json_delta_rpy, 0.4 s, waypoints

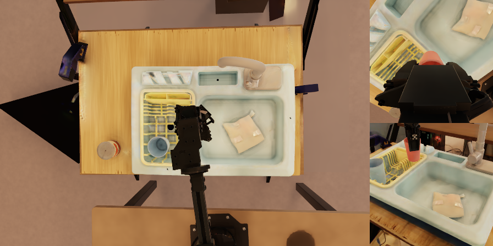R 328 40 164, 0 0 -100, -73 -68 0, 41. Camera 346 -15 913, -2 10 -99, -4 -99 -10

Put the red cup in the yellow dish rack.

{"arm": {"position": {"x": -26.1, "y": 45.3, "z": -29.7}, "rotation": {"roll": 0.2, "pitch": 0.0, "yaw": -28.4}, "grip": 0.00}}
